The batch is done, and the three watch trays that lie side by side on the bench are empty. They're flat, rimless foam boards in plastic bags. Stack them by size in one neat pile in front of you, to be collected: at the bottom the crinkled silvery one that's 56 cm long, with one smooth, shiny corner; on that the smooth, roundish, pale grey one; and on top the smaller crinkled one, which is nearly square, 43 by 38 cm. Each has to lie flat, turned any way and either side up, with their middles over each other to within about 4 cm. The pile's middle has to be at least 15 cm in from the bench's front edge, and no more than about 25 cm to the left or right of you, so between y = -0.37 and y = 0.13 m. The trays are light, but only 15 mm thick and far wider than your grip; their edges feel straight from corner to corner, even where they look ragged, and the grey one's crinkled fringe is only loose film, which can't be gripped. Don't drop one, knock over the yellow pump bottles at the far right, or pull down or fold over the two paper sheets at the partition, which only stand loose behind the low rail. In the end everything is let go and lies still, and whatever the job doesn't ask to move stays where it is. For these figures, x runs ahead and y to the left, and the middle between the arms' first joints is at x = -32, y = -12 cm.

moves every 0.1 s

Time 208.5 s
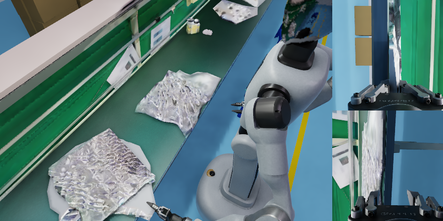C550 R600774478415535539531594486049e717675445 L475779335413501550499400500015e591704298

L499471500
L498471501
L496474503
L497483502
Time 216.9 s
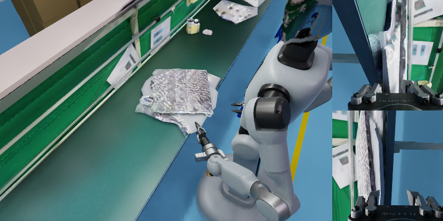C550 R600774478415535539531594486049e717675445 L541776447473519594495402518035e601713309

L502491495487501497508
L502492489489501497500
L505498478492500498500
L508498472495500499500
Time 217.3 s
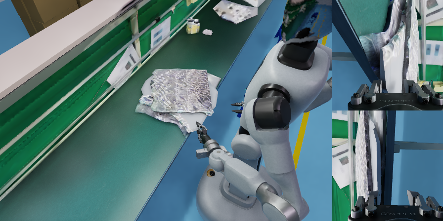C550 R600774478415535539531594486049e717675445 L543773442474531591491405530040e604706303

L510502466497500499510
L508500468498500500510
L507503472498500500507
L504504484
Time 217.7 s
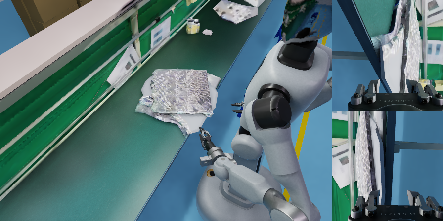C550 R600774478415535539531594486049e717675445 L546772431474532591491405531049e605698296

L503504486
L503502485
L504503483
L503503487
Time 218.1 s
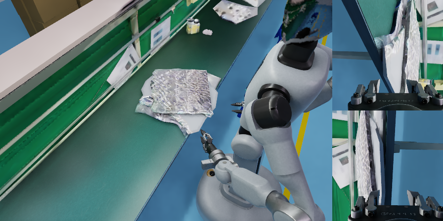C550 R600774478415535539531594486049e717675445 L547771427474532591491405531049e605695294

L503504489
L502504491
L502503491
L502503491
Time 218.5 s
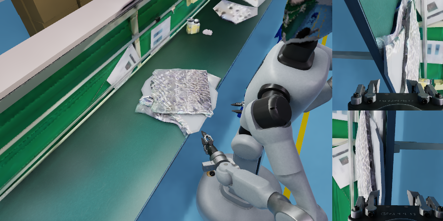C550 R600774478415535539531594486049e717675445 L548770424474532591491405531049e606692292

L502503491
L502503491
L501503494
L501504496
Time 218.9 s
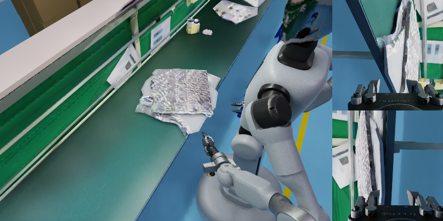C550 R600774478415535539531594486049e717675445 L548770423474532591491405531049e606691291

L500504497
L500505496
L500505496
L500504497e504500502
L500503498e504500502
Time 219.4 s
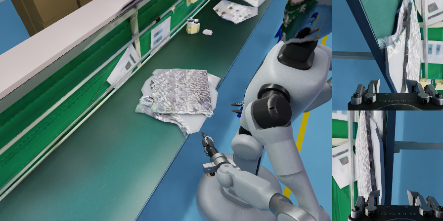C550 R600774478415535539531594486049e717675445 L548770422474533591491406532049e606691291

L501502499
hold
hold
hold
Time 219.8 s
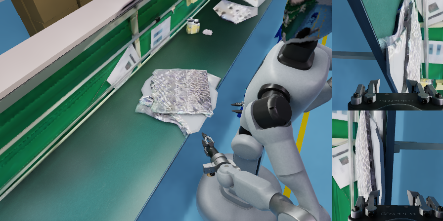C550 R600774478415535539531594486049e717675445 L548771422474533591491406532049e607691291

hold
hold
hold
hold
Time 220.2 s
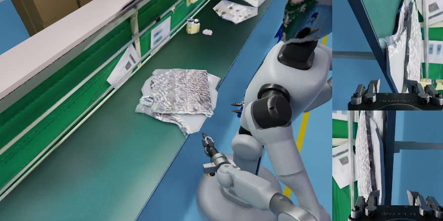C550 R600774478415535539531594486049e717675445 L548771422474533591491406532049e607691291

hold
hold
hold
hold
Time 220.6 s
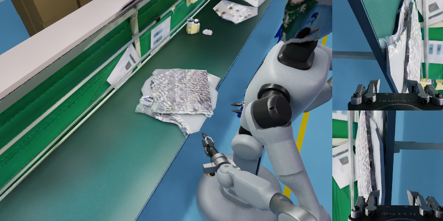C550 R600774478415535539531594486049e717675445 L548771422474533591491406532049e607691291

done
